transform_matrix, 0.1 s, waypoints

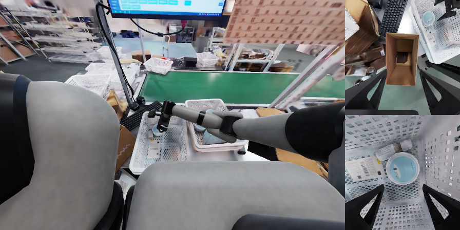R 478 122 123, 5 23 -97, 99 -17 1, 89. L 310 438 348, 30 -15 -94, -44 -90 1, 77. Base. Camera 64 62 677, 69 -1 -73, 0 -100 2
right matrix: 0.165 0.985 0.046 0.478 0.958 -0.171 0.232 0.122 0.236 0.006 -0.972 0.123; gripper: 0.089
left matrix: 0.848 -0.437 0.301 0.310 -0.409 -0.900 -0.153 0.438 0.338 0.007 -0.941 0.348; gripper: 0.077
base: 0.000 0.000 0.000

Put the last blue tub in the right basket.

right matrix: 0.168 0.985 0.048 0.479 0.957 -0.175 0.233 0.123 0.238 0.007 -0.971 0.119; gripper: 0.090
left matrix: 0.851 -0.432 0.299 0.310 -0.404 -0.902 -0.153 0.438 0.336 0.009 -0.942 0.348; gripper: 0.078
base: 0.000 0.000 0.001
